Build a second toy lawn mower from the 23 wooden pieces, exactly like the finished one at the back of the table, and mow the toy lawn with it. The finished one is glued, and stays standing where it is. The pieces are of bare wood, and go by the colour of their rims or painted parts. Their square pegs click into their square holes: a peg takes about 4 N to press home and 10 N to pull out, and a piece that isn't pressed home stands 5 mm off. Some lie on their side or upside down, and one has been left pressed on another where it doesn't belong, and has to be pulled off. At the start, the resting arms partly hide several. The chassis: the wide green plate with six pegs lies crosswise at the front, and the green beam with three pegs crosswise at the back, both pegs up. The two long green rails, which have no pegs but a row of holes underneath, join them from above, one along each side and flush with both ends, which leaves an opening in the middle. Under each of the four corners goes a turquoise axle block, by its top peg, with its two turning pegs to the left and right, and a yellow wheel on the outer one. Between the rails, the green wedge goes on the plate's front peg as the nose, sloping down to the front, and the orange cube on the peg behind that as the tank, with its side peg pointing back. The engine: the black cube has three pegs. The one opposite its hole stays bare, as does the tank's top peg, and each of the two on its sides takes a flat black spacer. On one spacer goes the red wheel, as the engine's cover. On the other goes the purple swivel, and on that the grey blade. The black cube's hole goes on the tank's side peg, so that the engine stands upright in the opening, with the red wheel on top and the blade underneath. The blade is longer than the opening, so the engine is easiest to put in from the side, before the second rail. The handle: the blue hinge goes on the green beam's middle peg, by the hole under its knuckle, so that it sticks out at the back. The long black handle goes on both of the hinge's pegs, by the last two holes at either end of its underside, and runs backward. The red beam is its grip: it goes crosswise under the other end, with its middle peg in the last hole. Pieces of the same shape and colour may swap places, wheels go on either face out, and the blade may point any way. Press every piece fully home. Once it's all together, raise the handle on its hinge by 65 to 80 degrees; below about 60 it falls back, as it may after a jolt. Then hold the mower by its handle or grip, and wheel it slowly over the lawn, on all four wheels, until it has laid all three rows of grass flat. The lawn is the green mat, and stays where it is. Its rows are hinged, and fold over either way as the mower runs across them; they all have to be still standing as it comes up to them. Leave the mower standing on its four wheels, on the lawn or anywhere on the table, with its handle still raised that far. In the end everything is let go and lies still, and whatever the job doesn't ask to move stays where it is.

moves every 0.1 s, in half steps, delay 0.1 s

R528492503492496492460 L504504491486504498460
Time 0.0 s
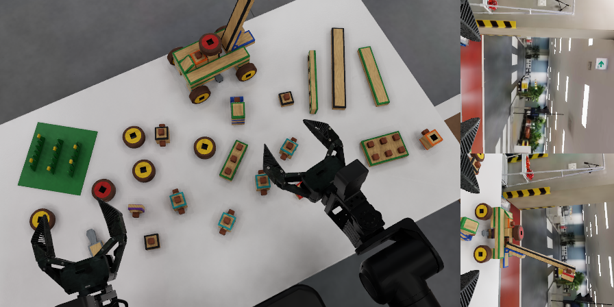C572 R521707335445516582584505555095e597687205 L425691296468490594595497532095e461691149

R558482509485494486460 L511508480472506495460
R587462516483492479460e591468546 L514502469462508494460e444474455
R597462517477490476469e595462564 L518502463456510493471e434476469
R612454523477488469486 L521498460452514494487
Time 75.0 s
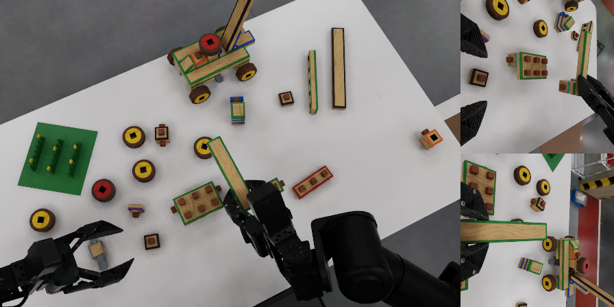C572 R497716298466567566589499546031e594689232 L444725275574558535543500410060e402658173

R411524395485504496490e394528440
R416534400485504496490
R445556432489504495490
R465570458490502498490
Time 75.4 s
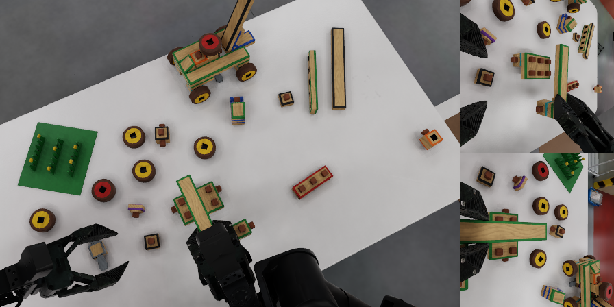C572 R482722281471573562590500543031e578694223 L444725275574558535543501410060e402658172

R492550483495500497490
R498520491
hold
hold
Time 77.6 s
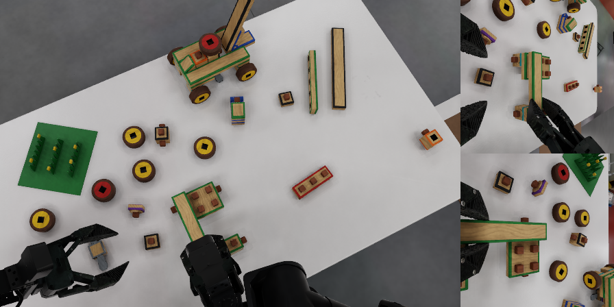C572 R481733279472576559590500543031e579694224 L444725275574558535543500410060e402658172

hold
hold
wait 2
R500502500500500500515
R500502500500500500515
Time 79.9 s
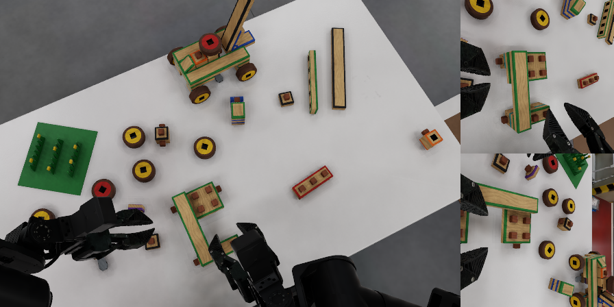C572 R501726288462567564587502549045e606684228 L462721289555582517528501404000e407658195

R621498585517492504500 L572514558492520533500
R621500585517492504500 L537554532494514523500
R616502579517492504500 L502550507495504513500
R611506576516492502500 L502516500
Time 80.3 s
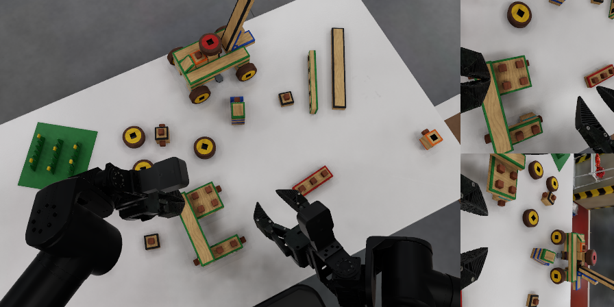C572 R522724304454556569584503554045e628667231 L473726297541591508518500402000e415657214

R595506564512494501500 L495498503
R583504556510496501500e532446496 L495498503
R548504529506498500500e515474491 L495500503
R522506510 L497500503
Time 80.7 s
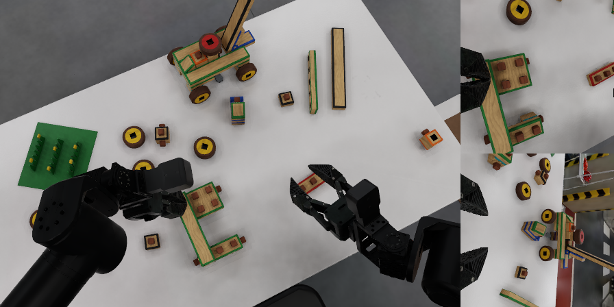C572 R536725315450550571582500557045e637654232 L472726297541591508518500402000e415657215

R504502501 L498500501
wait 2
L500504500
L500510500
L500514500
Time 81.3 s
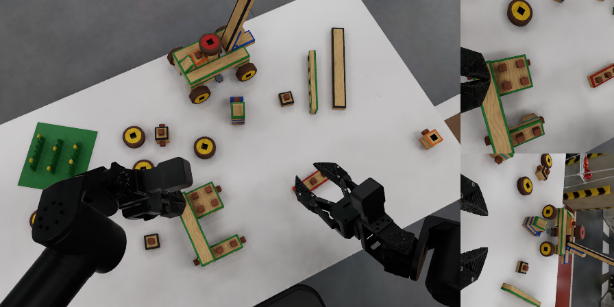C572 R537725315450550571582500557045e637654232 L472727298541591508518501402000e415657215

L500516498
L503512497
L505510497
L503510497
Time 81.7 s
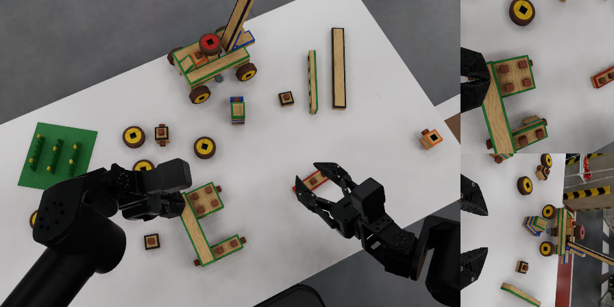C572 R537725315450550571582500557045e637654232 L471728298541591509518501402000e416658215

L502512492
L502514490
L502516490
L502516492
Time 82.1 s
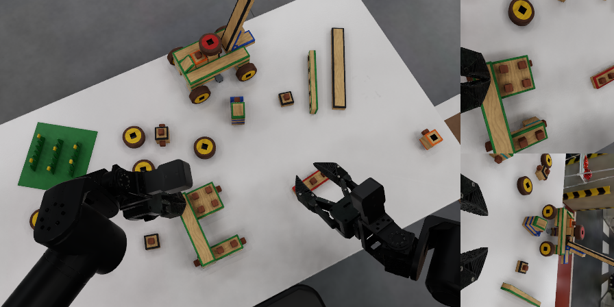C572 R537725315450550571582500557045e637654232 L472729298541591509518502402000e416658215

L500518492
L501518490
L501518488
L500500500500500500500
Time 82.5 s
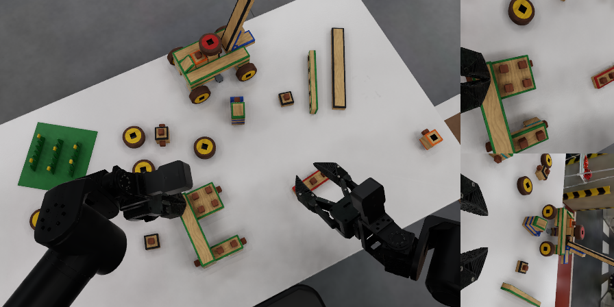C572 R537725315450550571582500557045e638651232 L472730298541591509518502402000e415658213

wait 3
R531502506495500497500 L491472496502492499500
R564504515491502494500 L481442493505486497500
R597504523486504488500 L438442486512472493500
R614510523483504487500 L403460477515462489500
R627508529481504485500 L373490463513456489500
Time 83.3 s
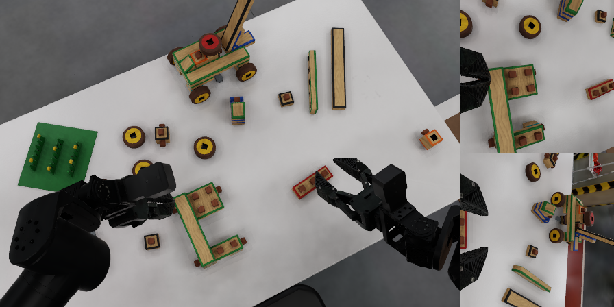C572 R553726318454559566583501556045e642642233 L460721295541588523536507407000e409657202

R639510530479506484500 L373502463515456489500
R642506534481506485500 L368514460515456489500
R644506535481508485500 L366518457516456487500
R642504534481508485500 L370518458515456489500
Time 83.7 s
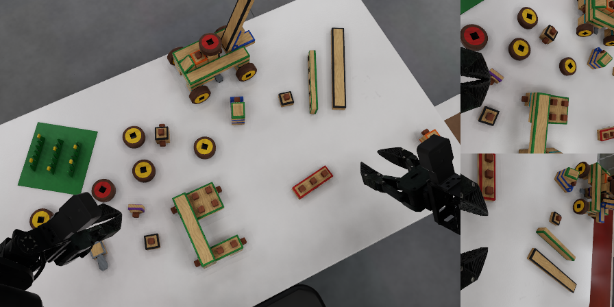C572 R580728323462573557584501554045e645632230 L434722289538580546564513424000e402656178

R639504536481508485500 L374518459515454491500
R634504534481508485500 L394510464513462491500e501484424
R626504532483506487500e498494522 L407508468508470492500e502484443
R607502527486504490500e498498522 L449504483503484495500
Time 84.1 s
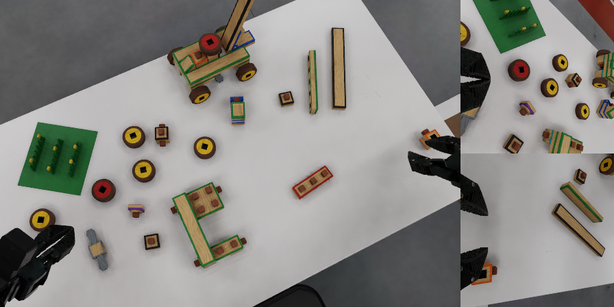C572 R606730329472584547586501551045e645629231 L412724282528573562583515446000e400652163

R592500528490504491500 L480502491
R547498516495502495500
R517500506
hold
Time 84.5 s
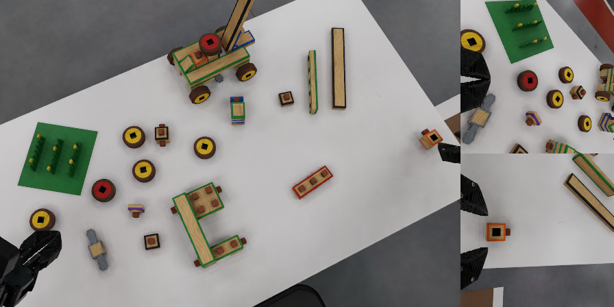C572 R617730332476587544587499549045e645628235 L410724281526573563584514448000e400651160

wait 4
R496518507
R494536517500502500500
R488546524
R486546523
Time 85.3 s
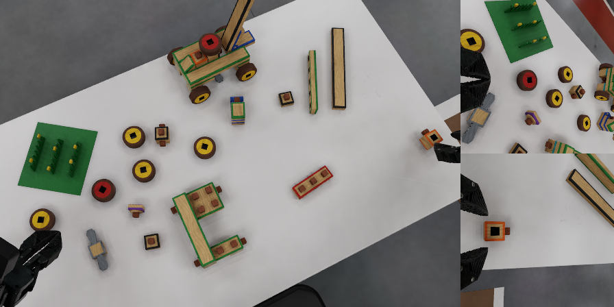C572 R616736335477587544588499548045e644629239 L410724281527573563584514448000e400651160

R489534518
R493524513
R496512509
R497506505
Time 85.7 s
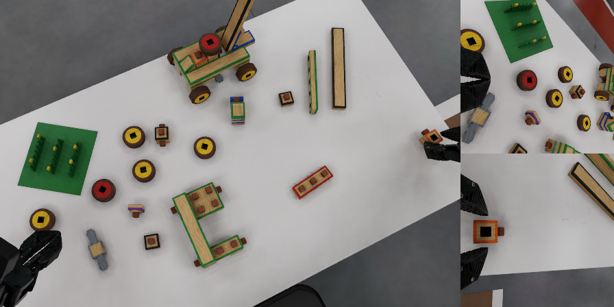C572 R615741337477587543587499549045e642629245 L410724281527573563584514448000e400651160

R499500504500500500460
R500500502500500502460
R500498502500500502463
R499498504500500500470
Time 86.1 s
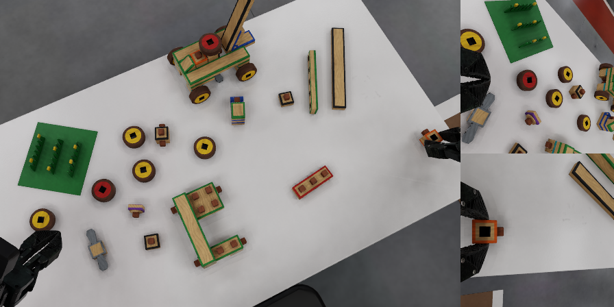C572 R615742337476587543587500549031e642629246 L410724281527573563584514448000e400651160

R498498501500500500470
R498498501500500500470
hold
hold
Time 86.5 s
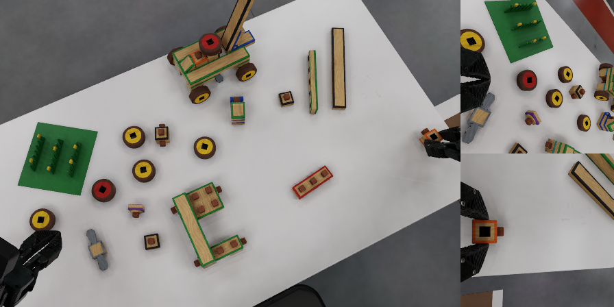C572 R615741337476587543587499549031e642629245 L410724281527573563584514448000e400651159

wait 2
R491468496496500507490 L534498488496494483540
R482434489492500514490 L569494474492490465540
R446430470487498528490 L590492461489486448540
R413446445480498536490 L600492456488482435523
R391466426478498538490 L608494451485480428511
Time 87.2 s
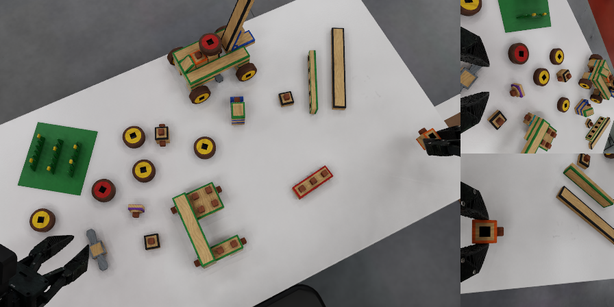C572 R603730330460585533585521549031e643629241 L428721275547563562587478456043e402652156

R385474425480498536490 L615496447482480425500
R380480420480496536490 L619494448483480423500
R379484417478496536490 L623494447483480423500
R379488415479496534490e498528485 L624496445483480421500
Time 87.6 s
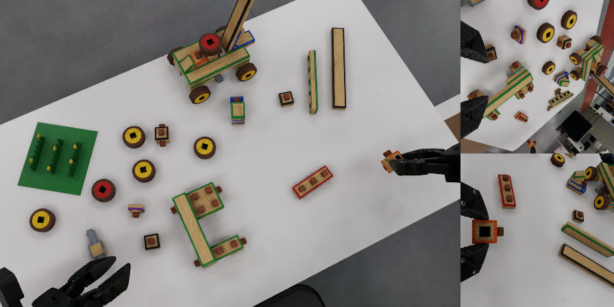C572 R579725315438576520575549545031e644631238 L452718265566538564566430473047e407656148

R379490417479496534490e497532489 L626496446483480421500
R374490418480498536490 L619498446483480423500
R376492419480498536490 L617496447482480425500
R378494413478496536490 L603496454485484438500e575546455
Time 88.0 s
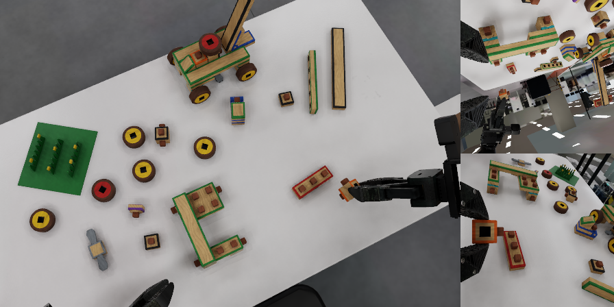C572 R554722299420560510559572537031e643636238 L476716256569507572522403489047e417664140

R378494413476494535490 L591498459488488451500e572540461
R376492412476494537490 L549500479492494473500
R378494413476496537490e477558519 L517504492496498491500
R378494413476496537490e467592492
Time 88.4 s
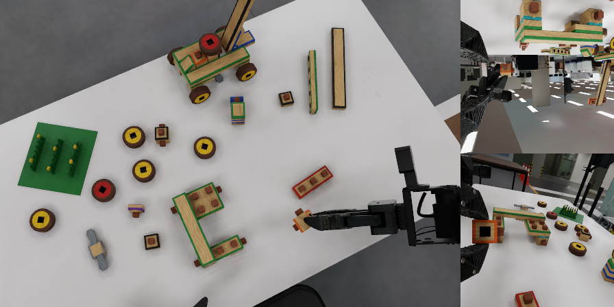C572 R530721282408538500537590525031e639644241 L487716250566497575501400495047e427670135

R371486417477496542490
R375484423479496540490
R381484426478498538490
R399484437482498529490
